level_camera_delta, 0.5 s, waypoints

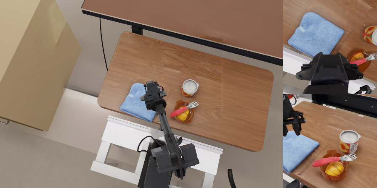R 48 903 239, 8 100 5, 98 -9 19, 35. Camera 1024, 0 96 28, 100 0 0

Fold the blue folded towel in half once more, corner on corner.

R448538467501429496499
